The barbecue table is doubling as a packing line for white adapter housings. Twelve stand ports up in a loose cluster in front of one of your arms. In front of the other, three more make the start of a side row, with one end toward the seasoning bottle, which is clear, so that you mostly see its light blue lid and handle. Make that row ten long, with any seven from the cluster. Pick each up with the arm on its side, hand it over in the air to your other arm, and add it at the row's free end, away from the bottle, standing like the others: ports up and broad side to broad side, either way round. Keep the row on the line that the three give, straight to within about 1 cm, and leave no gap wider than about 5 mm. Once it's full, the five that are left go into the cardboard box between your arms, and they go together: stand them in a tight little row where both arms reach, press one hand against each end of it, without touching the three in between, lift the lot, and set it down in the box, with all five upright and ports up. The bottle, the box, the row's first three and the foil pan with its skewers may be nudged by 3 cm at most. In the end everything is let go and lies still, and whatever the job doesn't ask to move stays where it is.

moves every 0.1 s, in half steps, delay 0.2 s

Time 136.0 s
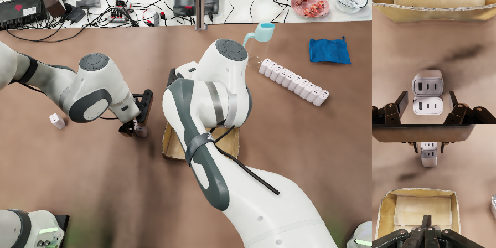C562 R487662338467594506517500599000e555583224 L442684345504600500485501401066e387532286

L455418512498506504500
L421432534498508504500
L395446550497508505500
L372464565497510505500
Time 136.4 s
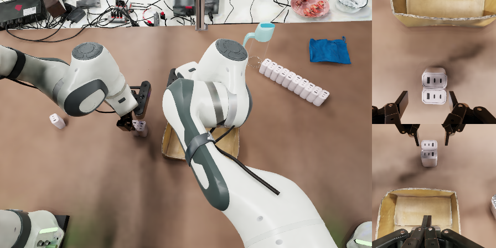C562 R487662338467594506517500599000e555583224 L441676348505600501486502401066e384529282

L358478577495512507500
L356486581495512507500
L358492583495514507500
L365498582495514507500
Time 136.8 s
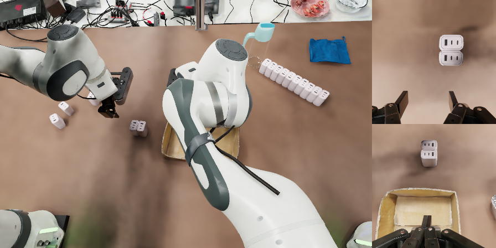C562 R487662338467594506517500599000e555583224 L424671359504600502484502401066e379528280

L370508582495516507500
L384514573495516507500
L397518565495514507500
L418518549495514507500
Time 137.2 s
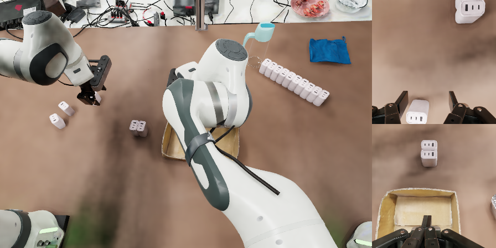C562 R487662338467594506517500599000e555583224 L405670372503600503481503402066e375529284

L436514536494512505500
L457508521494512505500
L472504511494510505500
L480500501494508505500
